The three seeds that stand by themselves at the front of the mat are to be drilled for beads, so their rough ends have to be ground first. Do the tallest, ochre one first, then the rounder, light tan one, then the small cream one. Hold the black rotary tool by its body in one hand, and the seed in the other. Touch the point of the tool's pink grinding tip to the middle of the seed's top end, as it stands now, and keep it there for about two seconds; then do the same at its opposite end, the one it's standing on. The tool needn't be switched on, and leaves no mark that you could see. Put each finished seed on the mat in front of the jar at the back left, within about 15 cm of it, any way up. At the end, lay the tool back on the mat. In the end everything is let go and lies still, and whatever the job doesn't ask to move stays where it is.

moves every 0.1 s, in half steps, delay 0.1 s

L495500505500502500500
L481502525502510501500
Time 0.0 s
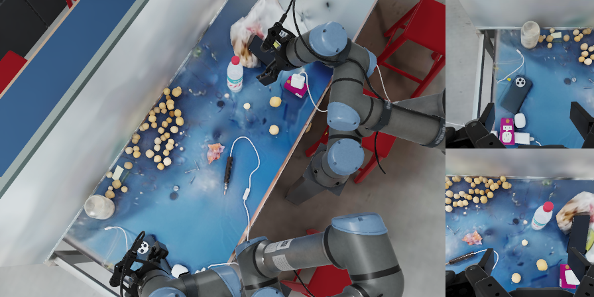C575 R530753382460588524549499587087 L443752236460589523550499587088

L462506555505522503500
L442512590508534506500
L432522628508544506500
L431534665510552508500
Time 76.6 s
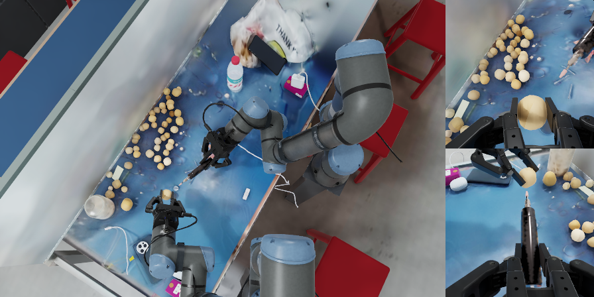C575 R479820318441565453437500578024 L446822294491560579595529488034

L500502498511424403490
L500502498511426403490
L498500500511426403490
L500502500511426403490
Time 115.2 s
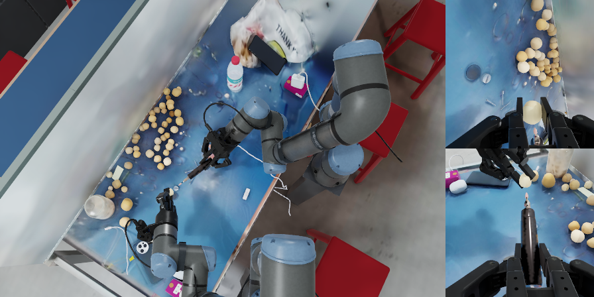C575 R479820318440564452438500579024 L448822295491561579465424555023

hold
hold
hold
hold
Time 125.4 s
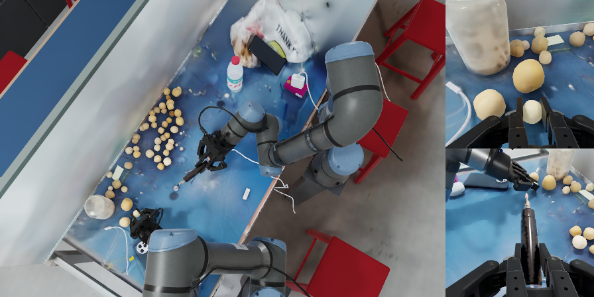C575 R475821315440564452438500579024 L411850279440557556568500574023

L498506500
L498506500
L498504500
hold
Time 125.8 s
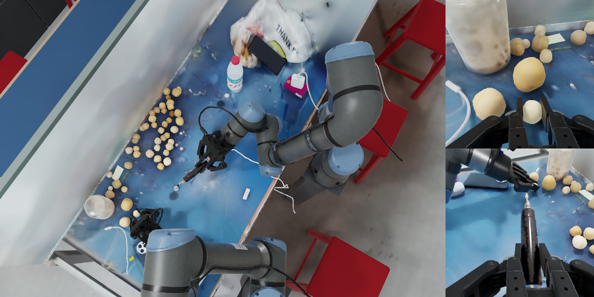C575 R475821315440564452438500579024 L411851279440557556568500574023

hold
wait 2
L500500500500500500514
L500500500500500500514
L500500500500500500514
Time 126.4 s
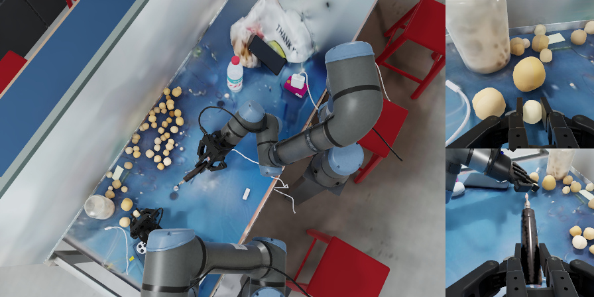C575 R475821315440564452438500579024 L411851279440557556568500574026

L500500500500500500507
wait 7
L505492497
L509482494
L512474489
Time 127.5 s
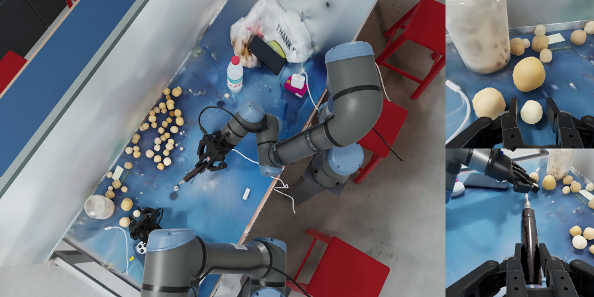C575 R475821315440564452438500579024 L411851279440557556568500574037

L512474489
L512474489
L512474489
L512472489
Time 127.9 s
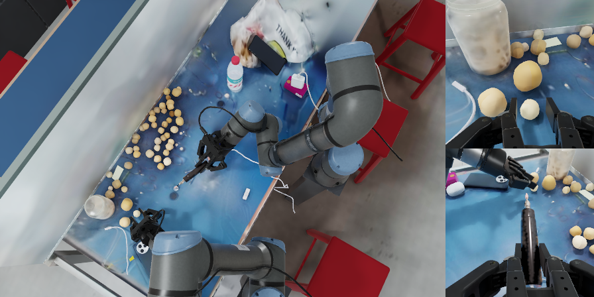C575 R475821315440564452438500579024 L413847277440557556568500574037

L514474488
L514472488
L511474487
L512472489
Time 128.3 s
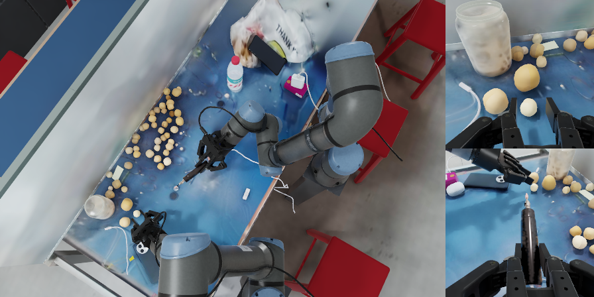C575 R475821315440564452438500579024 L415841275440557556568500574037

L512474489
L509482494
L503494497
hold
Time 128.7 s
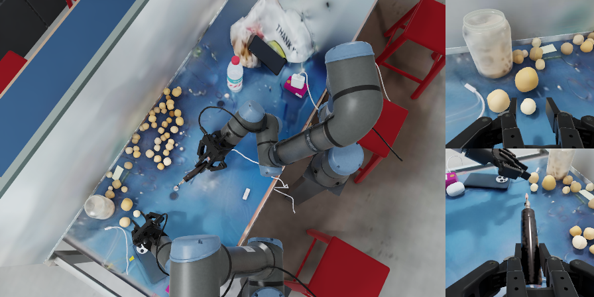C575 R475821315440564452438500579024 L417838273440557556568500574037

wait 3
R502504501502498500490
R507512504503494497490
R512526507507486496490
R519538512509480494490
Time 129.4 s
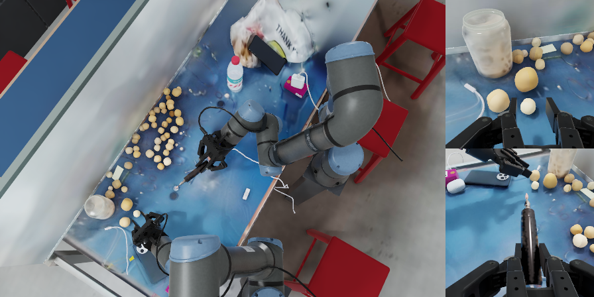C575 R475822316441565452437500578024 L417838273440557556568500574037

R526548514513474493490
R535554516512470491490
R541558515510464491490
R547558515506462492490
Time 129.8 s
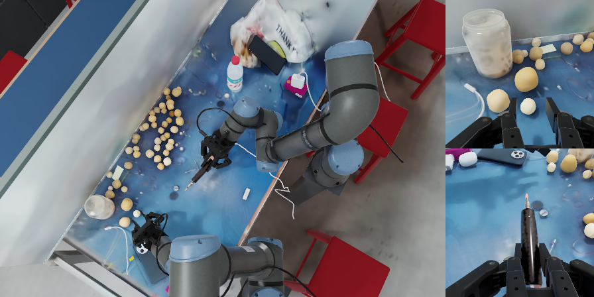C575 R481831318453572448424498565024 L417838273440557556568500574037

R551556516503460495490
R553550516499460496490
R553544514495460497490
R552534512491464498490
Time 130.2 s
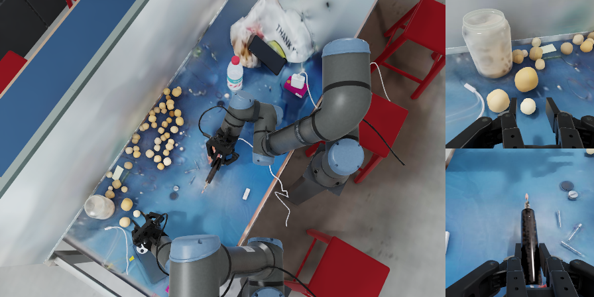C575 R490841321470574440410500545024 L417838273440557556568500574037

R550528510488468501490
R546522509486472503490
R539516507485474506490
R532510505485480506490
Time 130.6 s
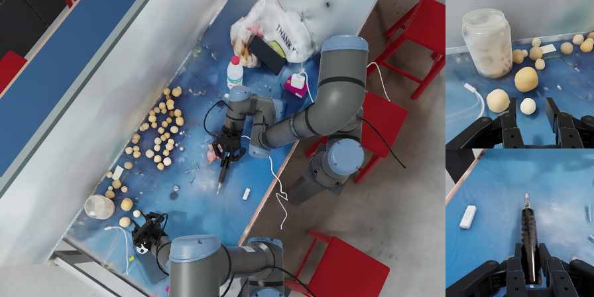C575 R499846323483569430403502526024 L417838273440557556568500574037

R526506504487484505490
R517504504491490504490
R509500504495494503490
R502498501
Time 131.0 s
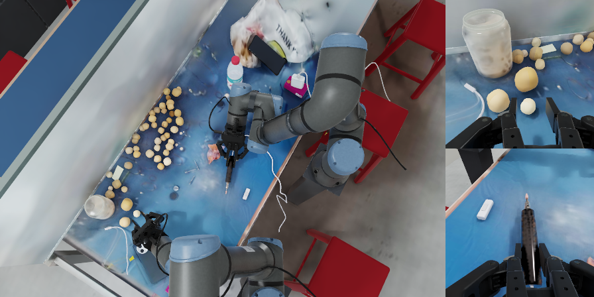C575 R504848324488563423401501516024 L417838273440557556568500574037

R500498500
hold
hold
hold
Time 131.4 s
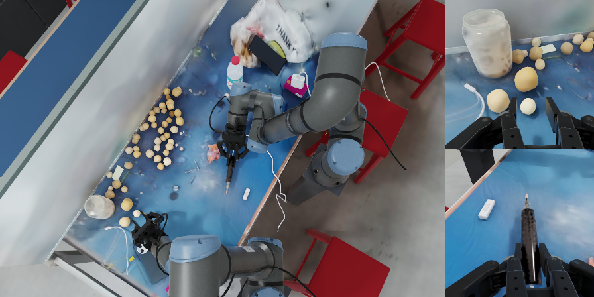C575 R504848324488563423401501516024 L417838273440557556568500574037

hold
hold
hold
R500504500
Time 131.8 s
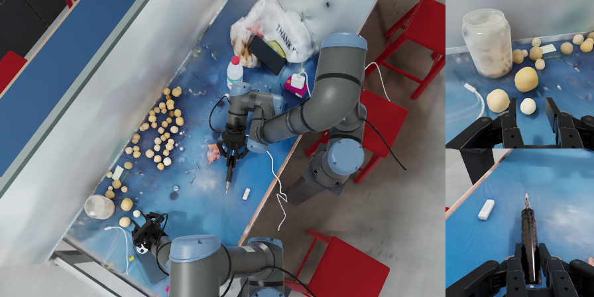C575 R504848324488563423401500516024 L417838273440557556568500574037

R500506500
R500510500
R502510500
R502510500
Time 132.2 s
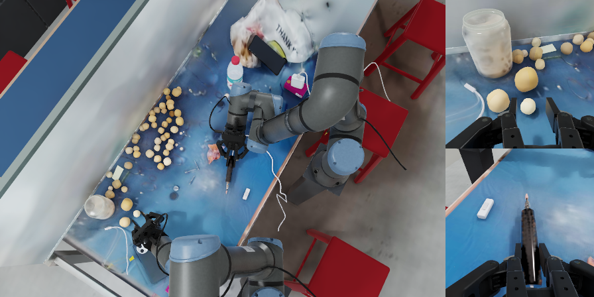C575 R504848324488563423401500516024 L417838273440557556568500574037

R502508500
R502508500
R502508500
R502508500
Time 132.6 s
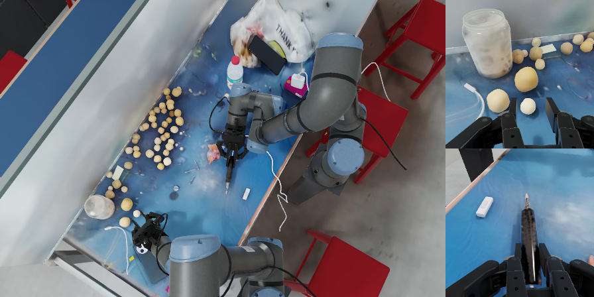C575 R504850324488563423401500516024 L417838273440557556568500574037

R504508499
R504508499
R504508499
R502508500
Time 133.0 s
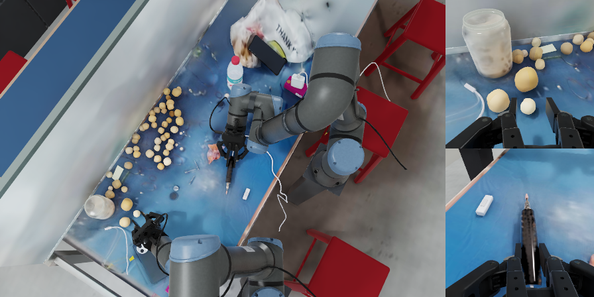C575 R504851324488563423401500516024 L417838273440557556568500574037

R502508500
R502508500
R502508500
R502506500
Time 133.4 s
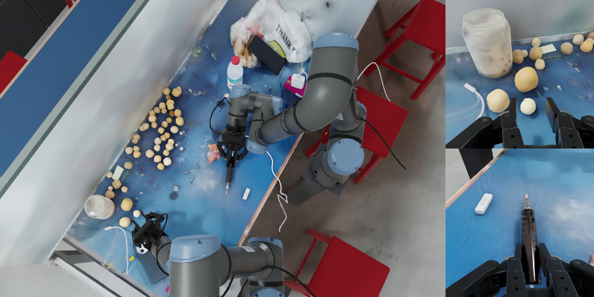C575 R504852324488563423401500516024 L417838273440557556568500574037

R502504500
hold
hold
hold
hold
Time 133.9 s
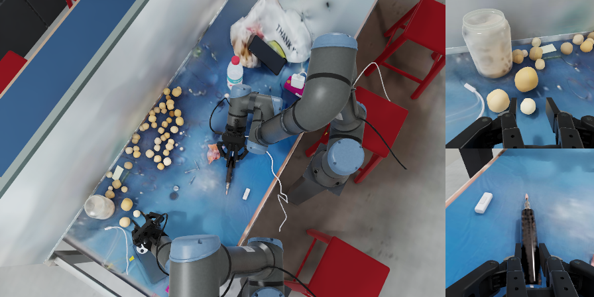C575 R504852324488563423401500516024 L417838273440557556568500574037

hold
hold
R500500500500500500522
R500500500500500500522
R500500500500500500522
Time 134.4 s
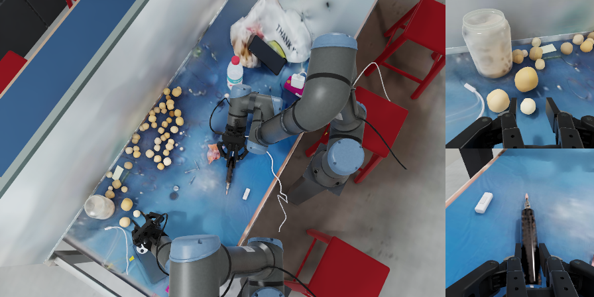C575 R504852324488563423401500516027 L417838273440557556568500574037

R500500500500500500516
hold
hold
hold
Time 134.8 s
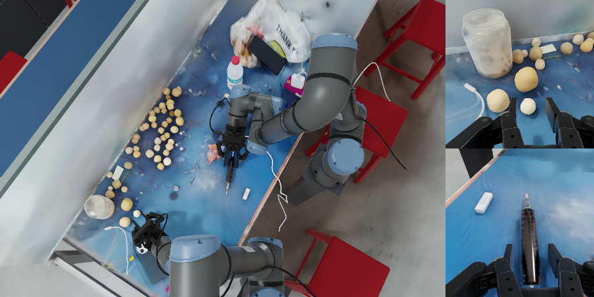C575 R504852324488563423401500516045 L417838273440557556568500574037

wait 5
R500490502
R501482506
R500474508
R498472511
R498472511
